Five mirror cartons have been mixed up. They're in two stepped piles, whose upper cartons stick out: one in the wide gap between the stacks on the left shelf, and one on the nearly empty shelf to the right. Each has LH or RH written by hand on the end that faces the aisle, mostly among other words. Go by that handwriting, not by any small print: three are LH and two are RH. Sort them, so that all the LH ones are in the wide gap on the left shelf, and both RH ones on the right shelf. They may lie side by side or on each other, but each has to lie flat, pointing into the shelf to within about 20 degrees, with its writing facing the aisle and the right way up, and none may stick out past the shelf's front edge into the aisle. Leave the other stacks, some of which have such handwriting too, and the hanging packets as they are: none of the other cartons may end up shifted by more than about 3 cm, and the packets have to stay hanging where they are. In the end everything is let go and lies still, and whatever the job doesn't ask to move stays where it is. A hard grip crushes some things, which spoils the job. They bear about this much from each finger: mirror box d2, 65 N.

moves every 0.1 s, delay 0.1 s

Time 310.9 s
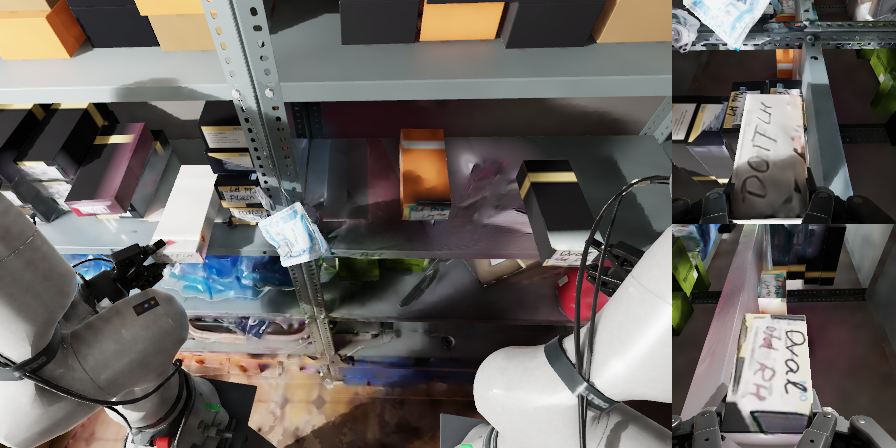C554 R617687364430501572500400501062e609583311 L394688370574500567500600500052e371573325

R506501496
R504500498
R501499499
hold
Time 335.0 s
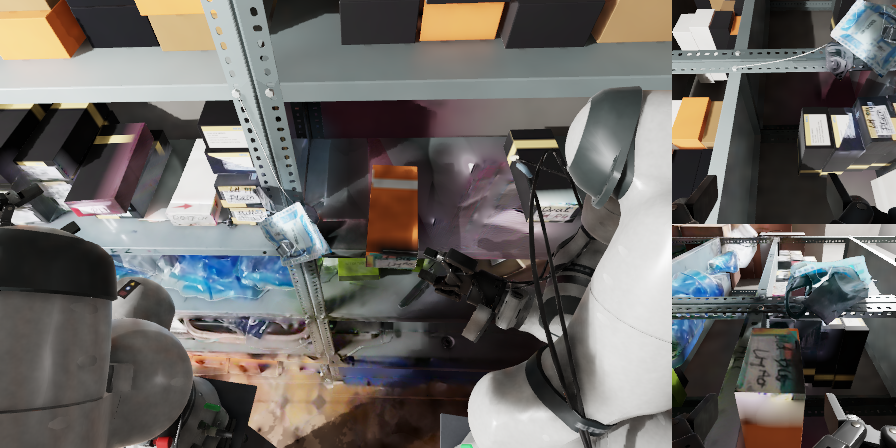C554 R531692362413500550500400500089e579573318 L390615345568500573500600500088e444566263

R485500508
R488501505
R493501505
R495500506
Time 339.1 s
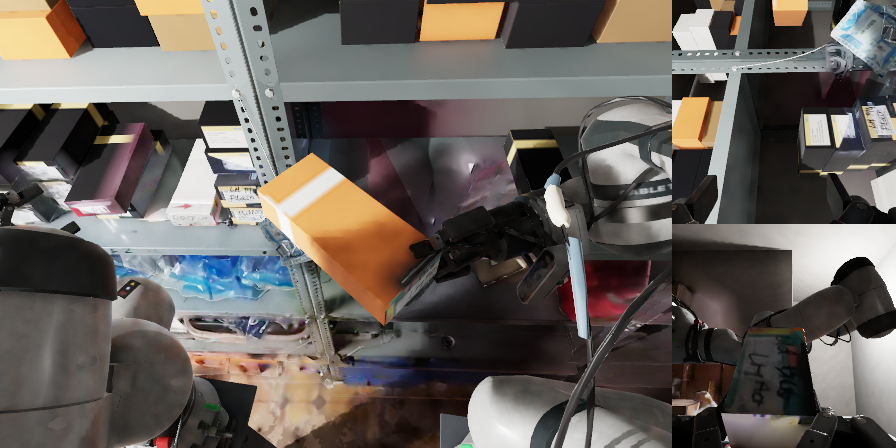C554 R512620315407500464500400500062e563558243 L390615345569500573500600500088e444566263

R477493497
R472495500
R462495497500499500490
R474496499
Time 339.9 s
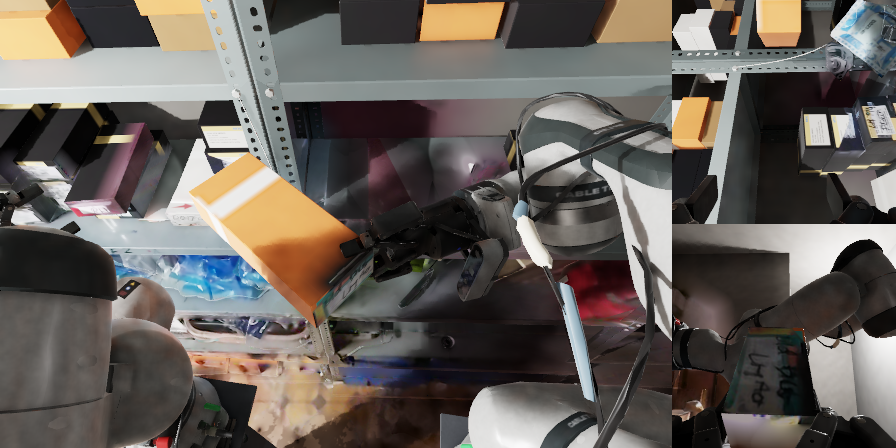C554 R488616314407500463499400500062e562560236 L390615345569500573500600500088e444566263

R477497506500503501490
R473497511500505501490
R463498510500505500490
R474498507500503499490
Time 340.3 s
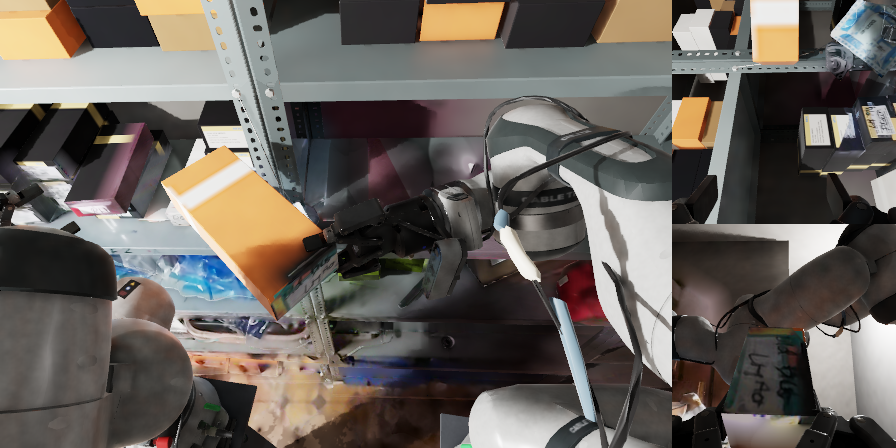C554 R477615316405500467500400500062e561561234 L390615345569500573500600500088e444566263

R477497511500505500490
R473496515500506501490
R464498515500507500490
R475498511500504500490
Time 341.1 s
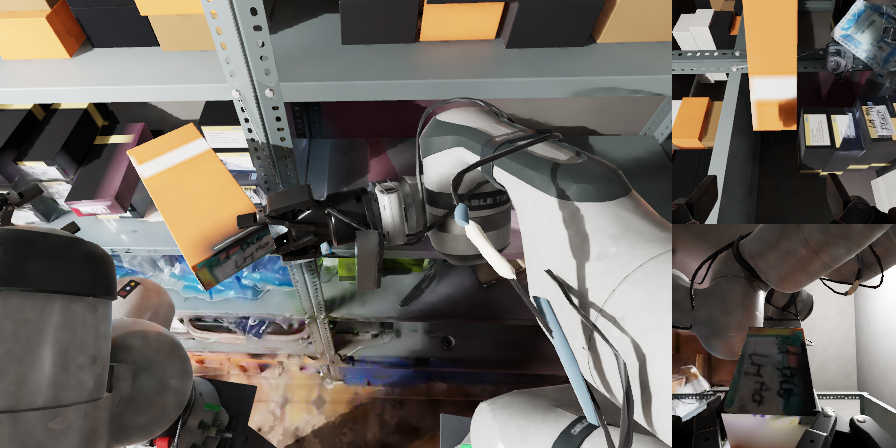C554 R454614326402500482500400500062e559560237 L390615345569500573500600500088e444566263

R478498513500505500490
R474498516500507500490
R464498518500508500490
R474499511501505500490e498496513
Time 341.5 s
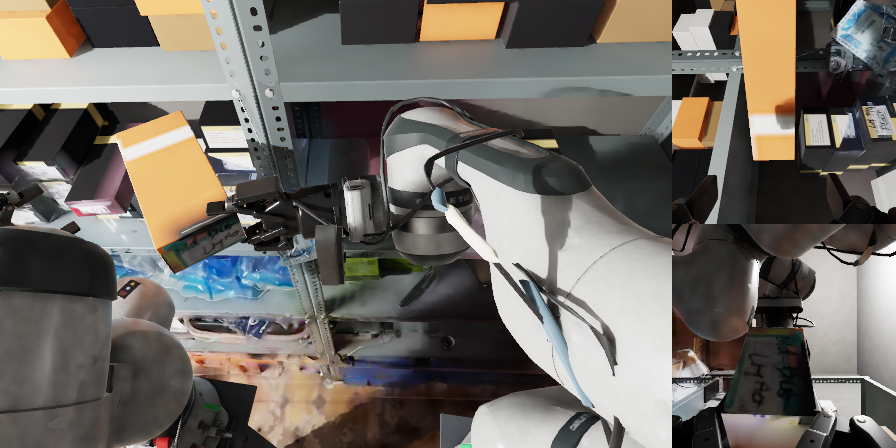C554 R443613331400501491499400501062e558558241 L390615345569500573500600500088e444566263

R478499513501505501490
R474500516500507501490
R464501515500508500490
R473499509501505500490
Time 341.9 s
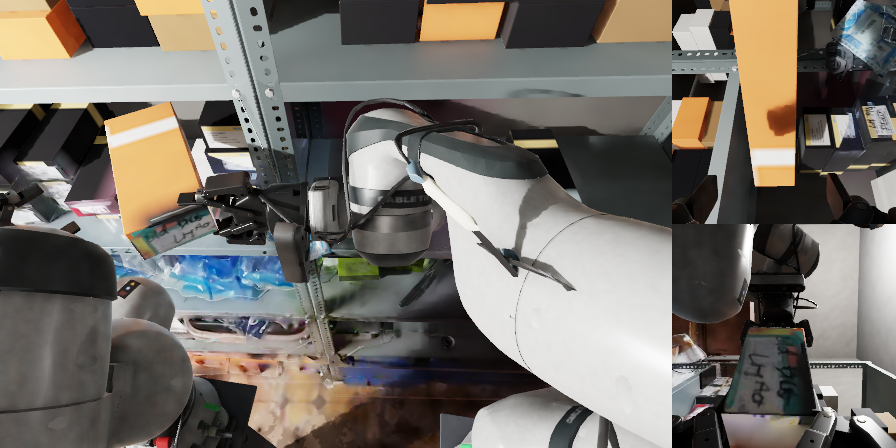C554 R432614336400500499500400501062e556557247 L390615345569500573500600500088e444566263

R477499511501505500490
R474501514500507500490
R463502515500508500490
R473500510501505500490
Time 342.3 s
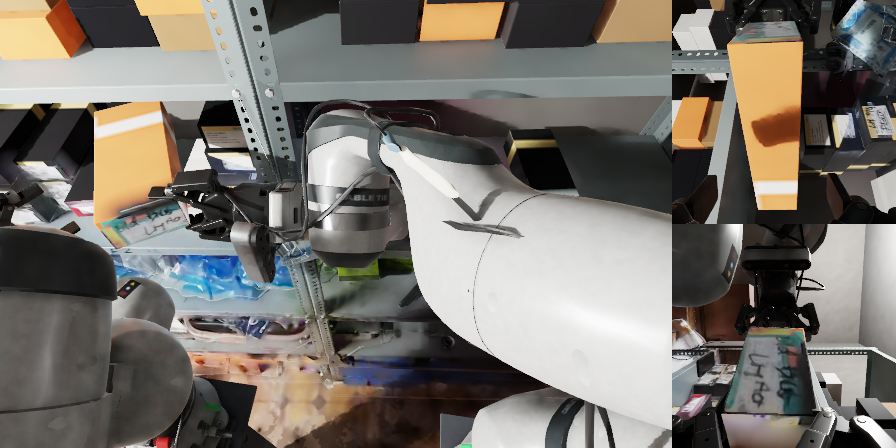C554 R421614340400501508500400501062e552556254 L390615345569500573500600500088e444566263

R477499512501505500490
R475499513501505500490
R467499510500505500490
R473500511500504500490
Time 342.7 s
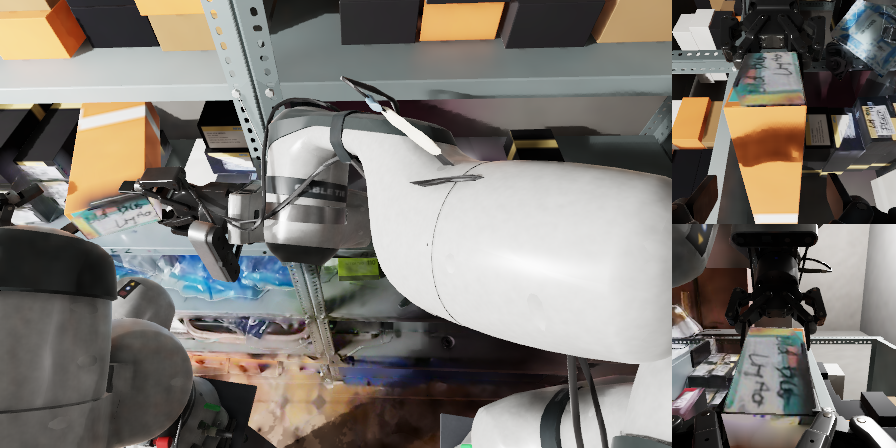C554 R410615343401501514499400501062e549555263 L390615345569500573500600500088e444566263

R482499509
R485499504
R486498503
R489498505
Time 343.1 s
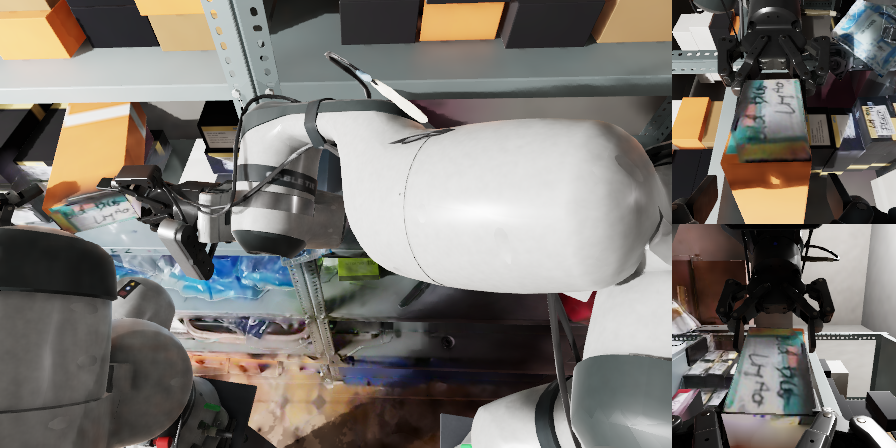C554 R403615345401501516500400501062e547555272 L390615345569500573500600500088e444566263

R491499504
R492499502
R492499502
R492498503
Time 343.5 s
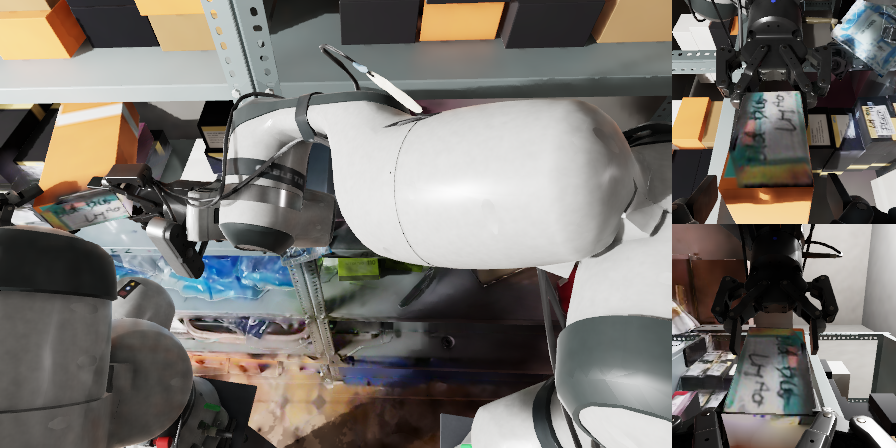C554 R400615346401501516500400501062e546556276 L390615345569500573500600500088e444566263

R493499503
R495498502
R498498502
R500498502
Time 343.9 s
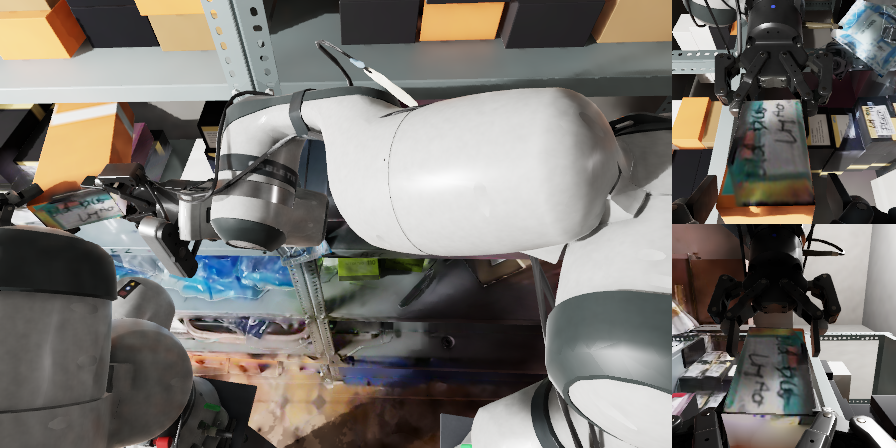C554 R398615346401501516500400501062e545556279 L390615345569500573500600500088e444566263

hold
hold
hold
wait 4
L500499499500499500460
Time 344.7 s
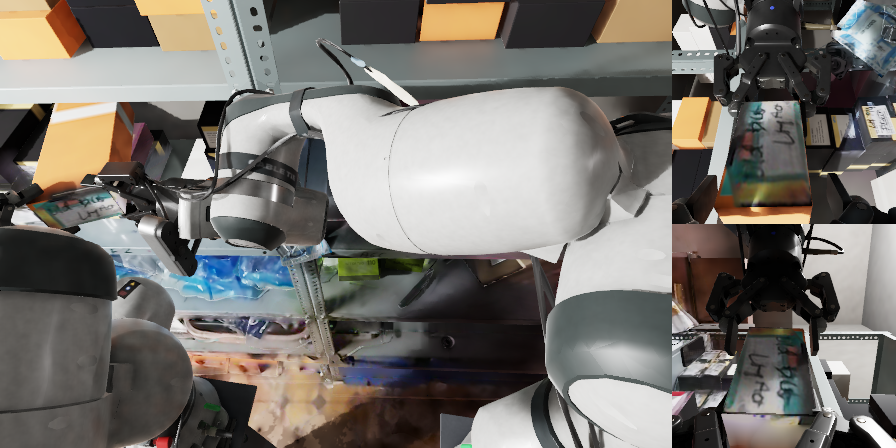C554 R398615347401500516500400501062e546556279 L390615345569500573500600500088e444566263

L500497499500499500460
L500498500500500500460
L501499501500500500460
L500500501500500500460
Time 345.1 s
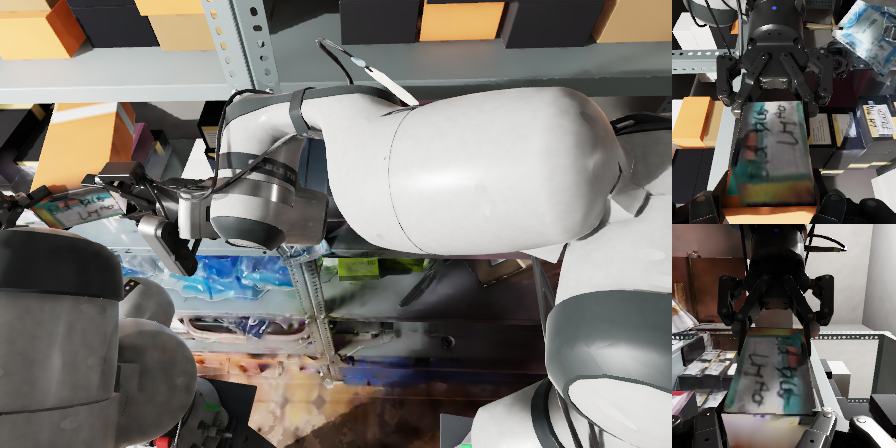C554 R399615347401501516499400501060e546556279 L390615344568500573500600500060e445566263

R499499498500499501460 L501500500500500500460
R499499498500499501460 L501500500500500500460
R499499498500499501460 L501500501500500500460
R499500499500500500530
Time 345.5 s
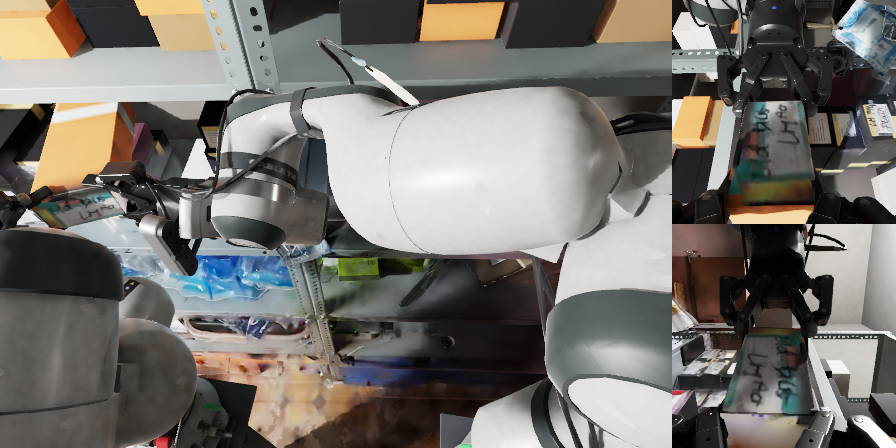C554 R398615347401500516500400500060e546556279 L390615344568500574499600500059e445566263

R499500499500500500530
R499500499500500500530 Le500498506
R501503502500500499522 Le500498506
R517503501500501499513 L498498499
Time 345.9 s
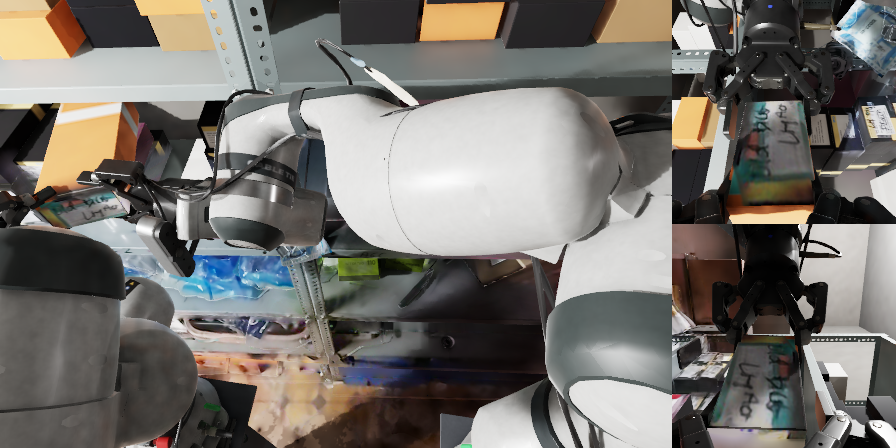C554 R398614346401500515500400500085e546556276 L390615345568500574500600500059e445566264

R531502497
R531500493
R529500492
R530501496
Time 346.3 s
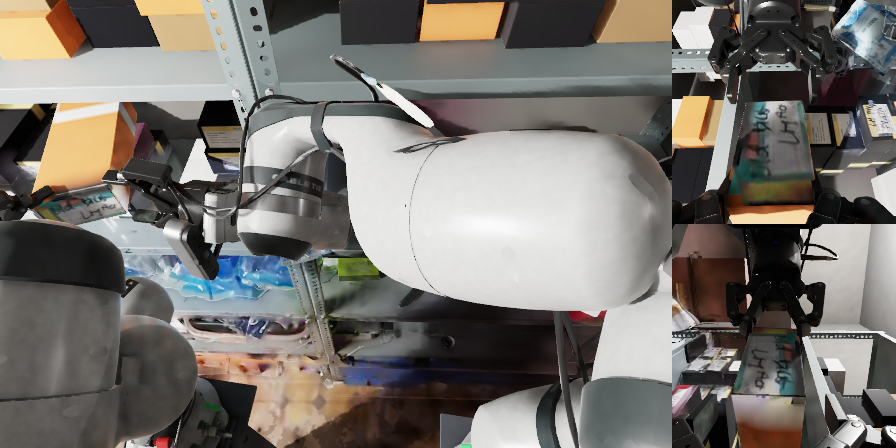C554 R408614344401500516500400500090e548555265 L390615345568500574500600500059e444566265

R529501498 Le499497508
R514500495 L501512508500502500490e486490510
R500501497 L501524517500504500490
R499501502 L500522518500503499490
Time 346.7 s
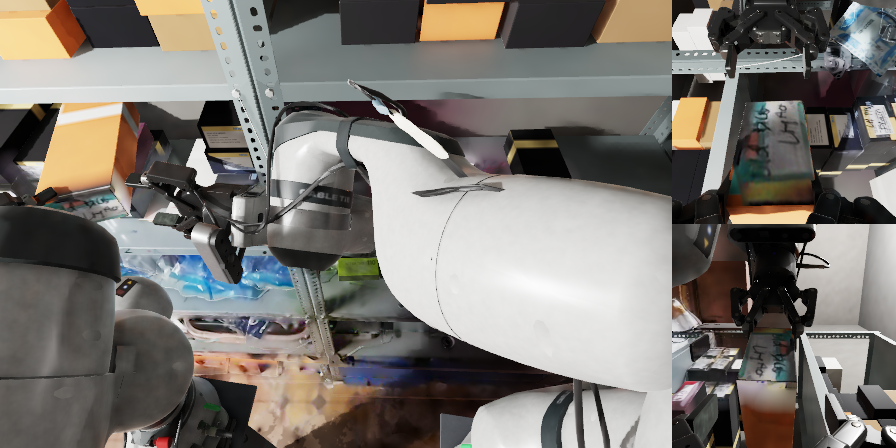C554 R415614343401500516500400500090e550555258 L391619347570500571500600500059e441563267

R501501502 L499521517500502500490
L500521516500502501490
L502530521500504500490
L500519516500503500490
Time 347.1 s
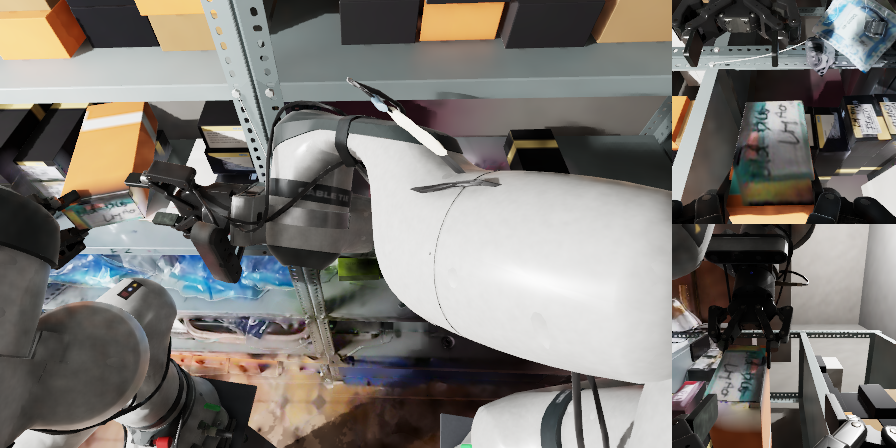C554 R415614344401500516500400500090e550555258 L391630354573500568500600500059e428558271

L499517514500503500490
L500519515500503500490
L503531522500504500490
L500520516
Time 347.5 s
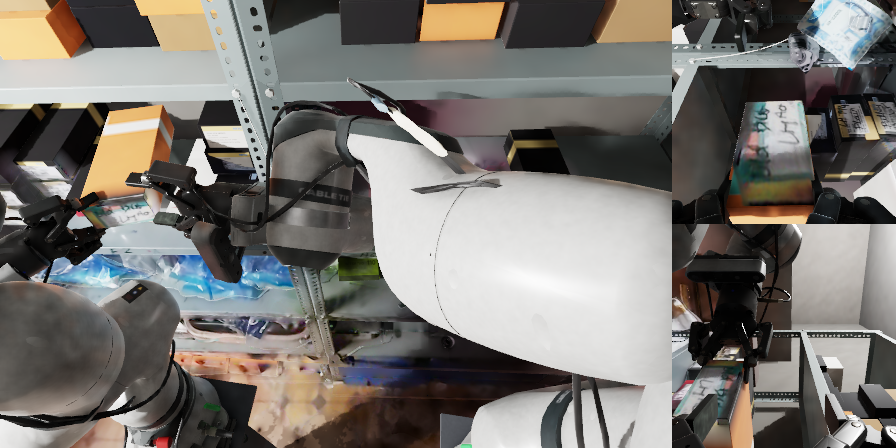C554 R416614344401500516500400500090e550555258 L391639361576500565500600500059e415555278

L499515513501502500490
L501520514501503500490
L503532522500505500490
L501520516500503500490
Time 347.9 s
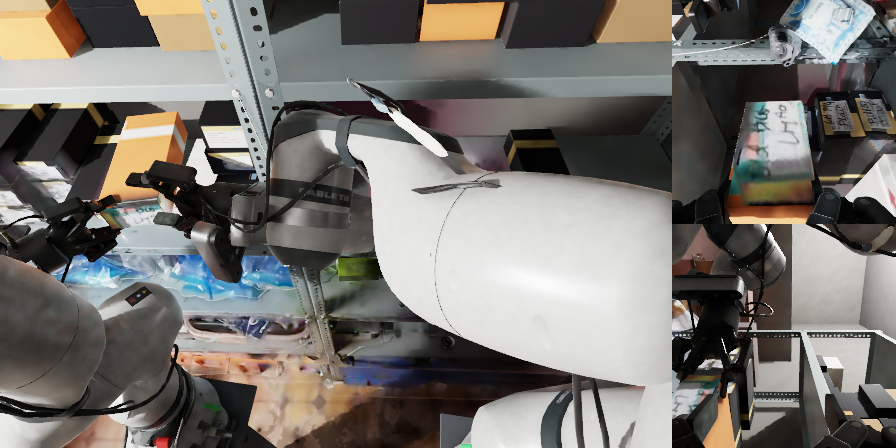C554 R416614344401500516500400500090e550555258 L392649367579500561500600500059e402554287

L499514513500502500490
L501519513500502500490
L504531521500505500490
L502520516501503500490
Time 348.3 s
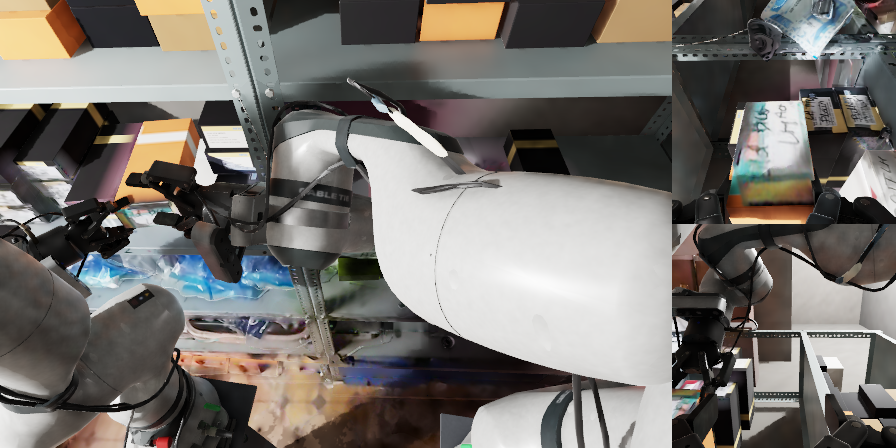C554 R416614344401500516500400500090e550555258 L392658374582500557500600500059e392556298

L500516513501502500490
L501516512500502500490
L504524517500504500490
L503521517500504500490
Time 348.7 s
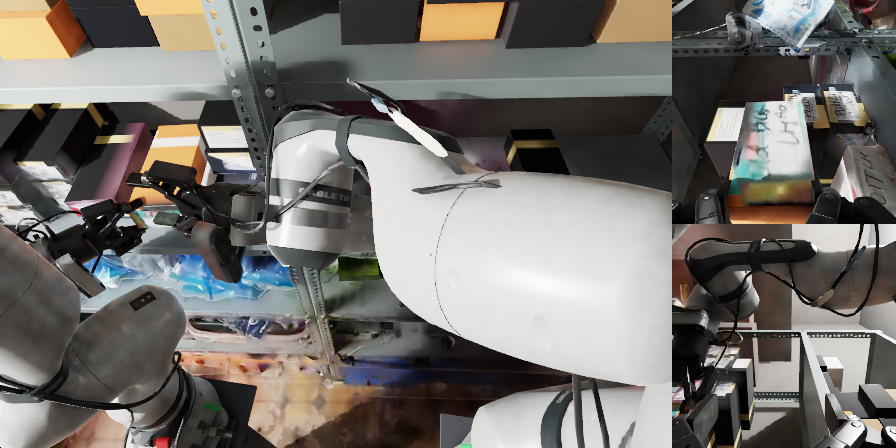C554 R416614344401500516500400500090e550555258 L393666380584500554500600500059e384561309

L500512510
L501509506500501500490
L502509506
L502508507500502500490
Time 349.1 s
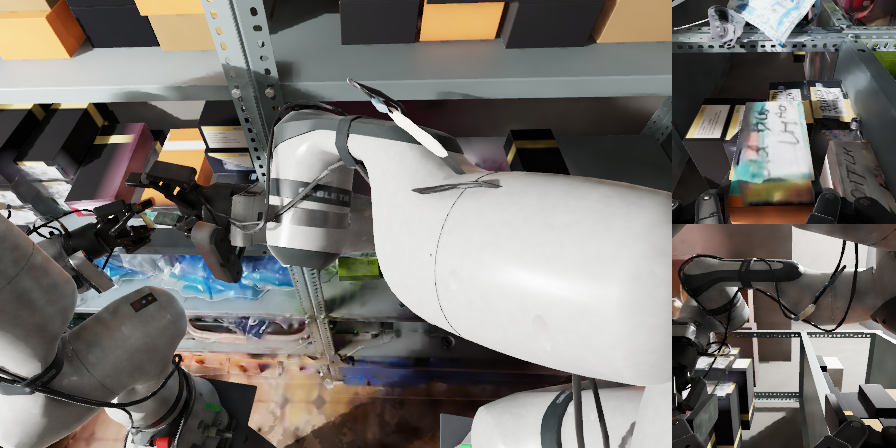C554 R416614344401500516500400500090e550555258 L393671383585500552500600500059e379565316

L501506506
L501505505
L502506504
L502506504500501500490
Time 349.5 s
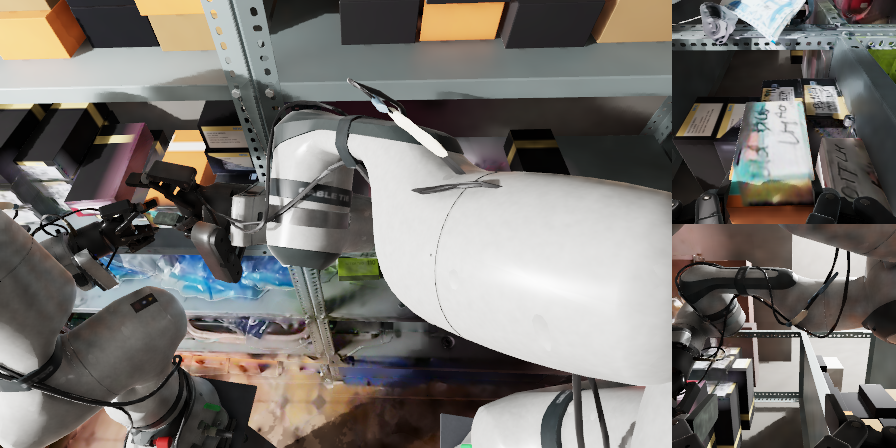C554 R416614344401500516500400500090e550555258 L394673385586500551500600500059e377567319

L502504504
L501502503
hold
hold
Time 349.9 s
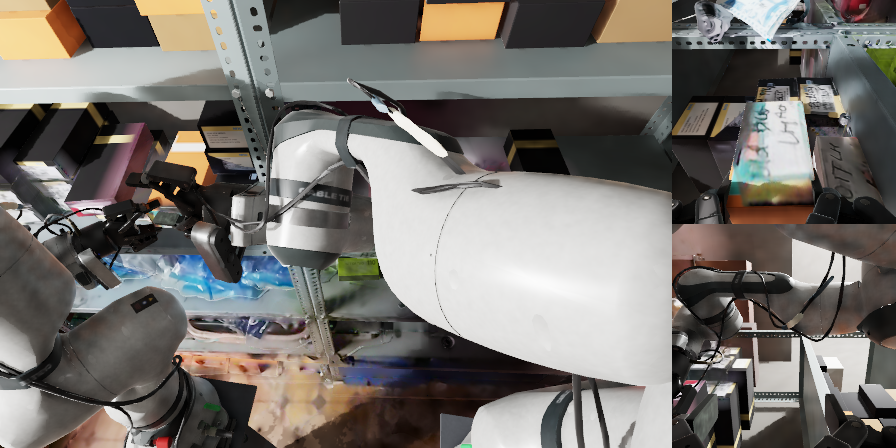C554 R416614344401500516500400500090e550555258 L394675386586500550500600499059e376568321

hold
L500503501
L499506503
L499509505
L499509506
L500508506
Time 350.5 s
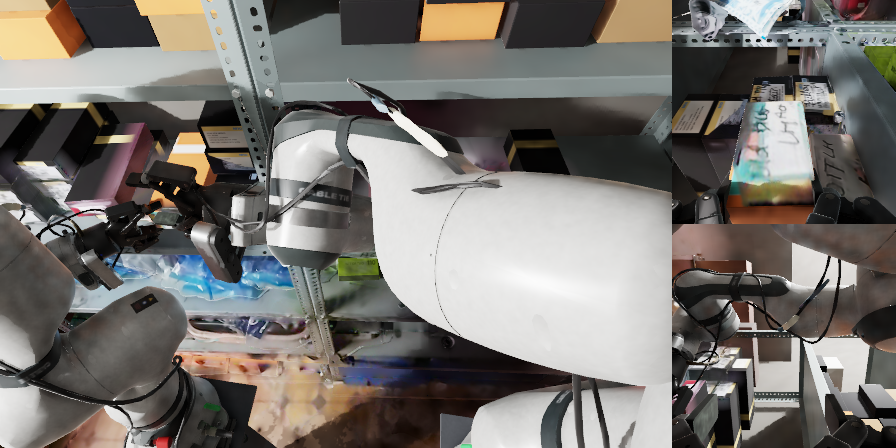C554 R416614344401500516500400500090e550555258 L394678387586500550500600500059e374570323

L500508506
L500505504
L500502502
L500501500500500500529
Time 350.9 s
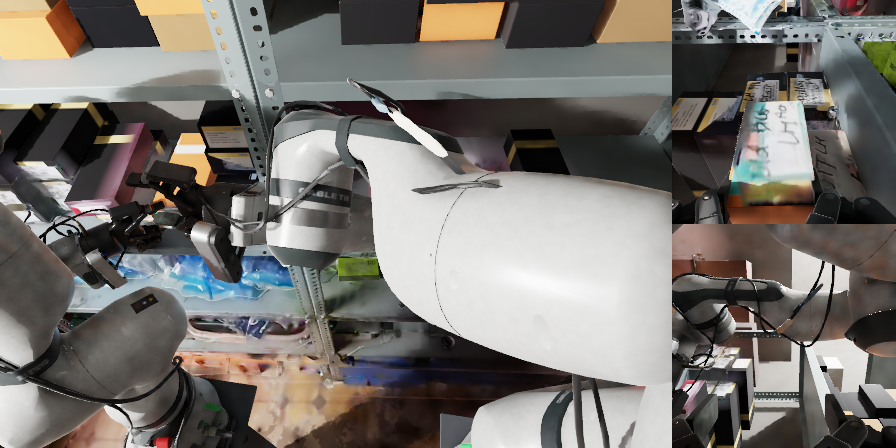C554 R416614344401500516500400500090e550555258 L394679389586499550500600500059e373571325

L500501500500500500529
L500501500500500500529
L500501500499500500522
L499501485499500501513
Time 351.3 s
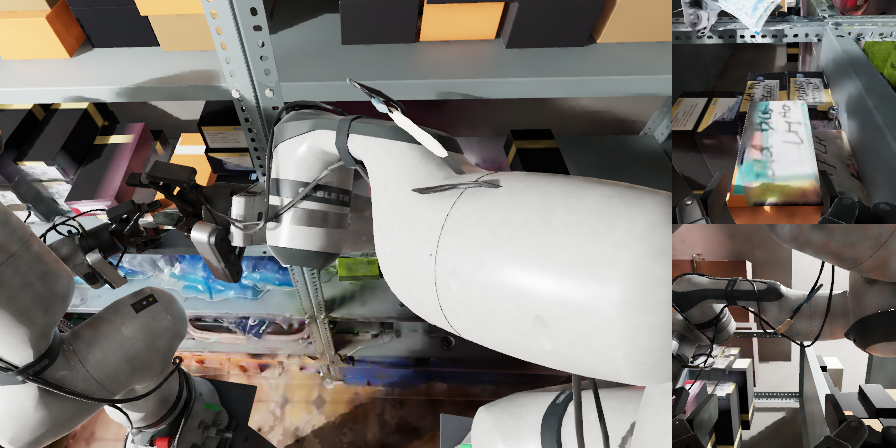C554 R416614344401500516500400500090e550555258 L394679389586499550501600500086e373571324

L499501470
L499499471
L488497479
L478498483
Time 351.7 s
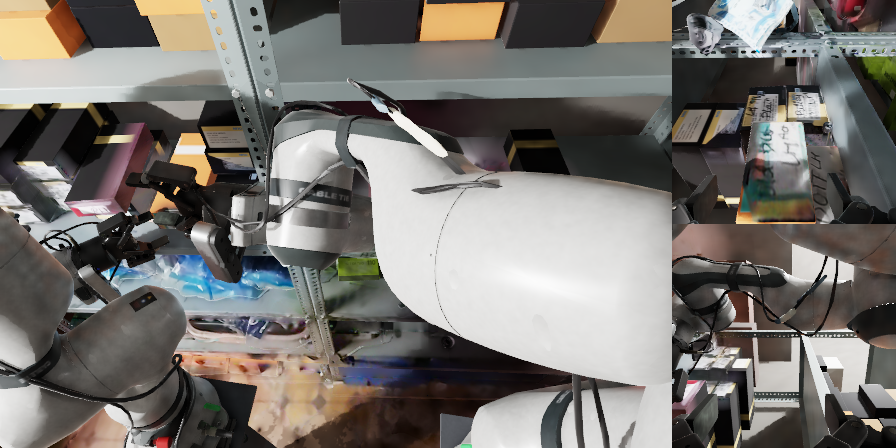C554 R416614344401500516500400500090e550555258 L392680379586501551499600500089e372570321

L481498486
L478497494500501499500
L475497505
L464496506500503500500
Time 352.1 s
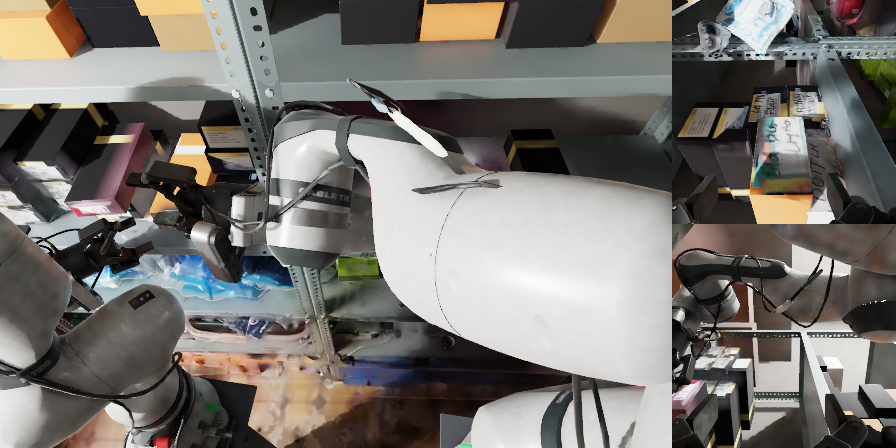C554 R416614344401500516500400500090e550555258 L382678377587501550499600500089e369571320

L477498500
L479498501
L474497504
L462495505500501499500
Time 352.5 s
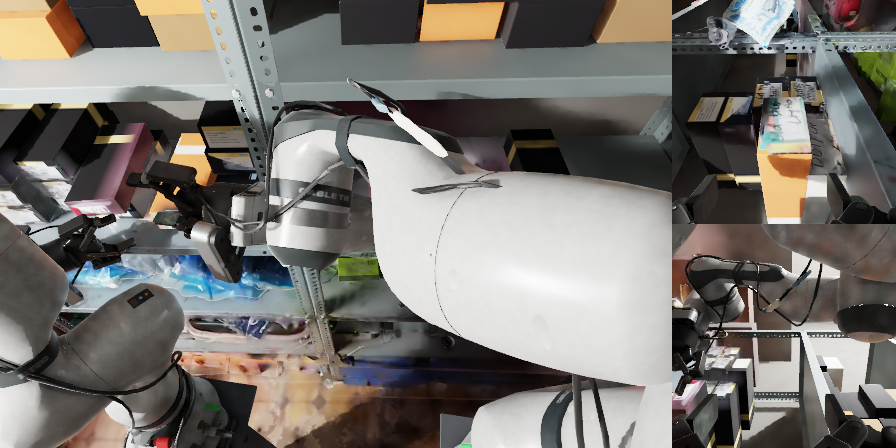C554 R416614344401500516500400500090e550555258 L371677379587501549499600500089e365575321

L477498501
L480499501
L474497504500501500500
L462495505500502500500
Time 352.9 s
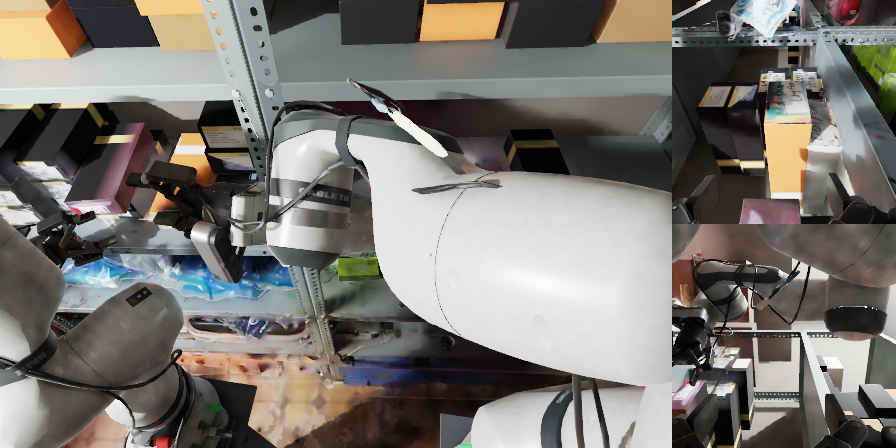C554 R416614344401500516500400500090e550555258 L359676380588500548500600500089e360579322

L477498501
L481500505
L475498510
L468498511500501500500
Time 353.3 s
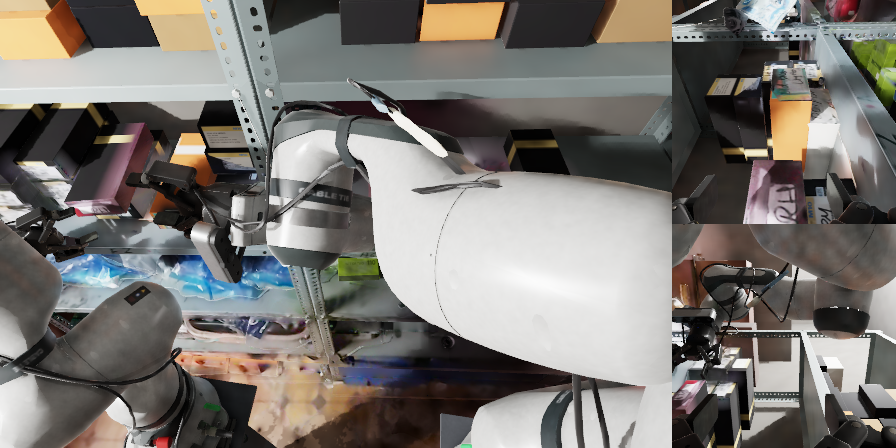C554 R416614344401500516500400500090e550555258 L349675383588500547500600500089e356584323

L483501514
L497503519
L502502521
L500502514
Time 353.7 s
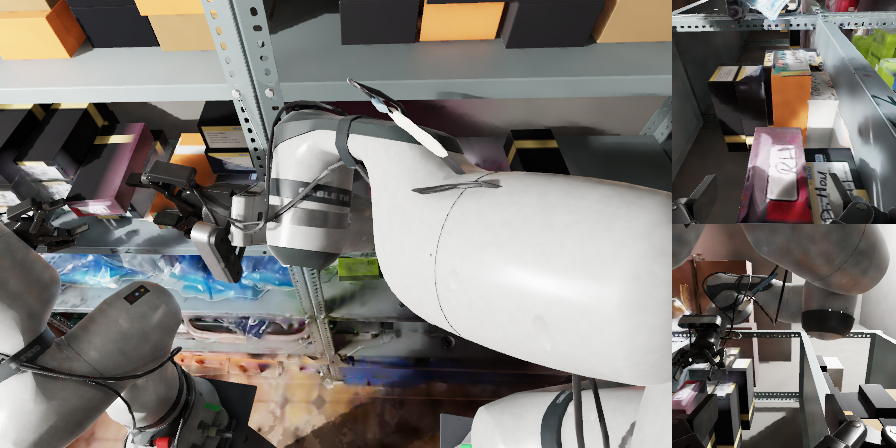C554 R416614344401500516500400500090e550555258 L345675390589499546500600501089e353589325

L498501509
L499501509
L499500510
L500501508
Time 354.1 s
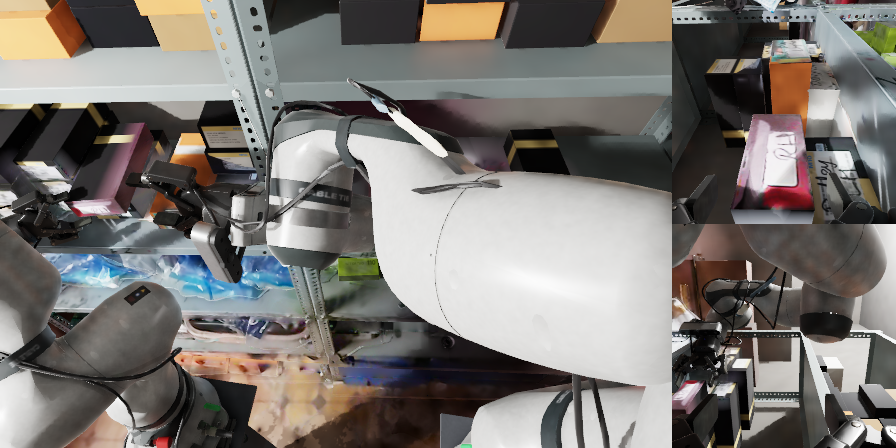C554 R416614344401500516500400500090e550555258 L344675394589499546500600501089e353590326

L499501507
L499501507
L499501508
L500501505
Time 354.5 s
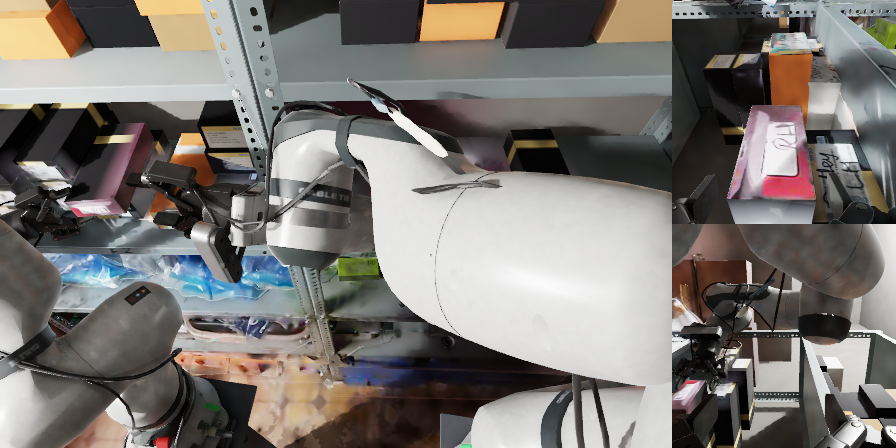C554 R416614344401500516500400500090e550555258 L344675396589499546500600501089e353590327

hold
hold
hold
L499500499499500500460
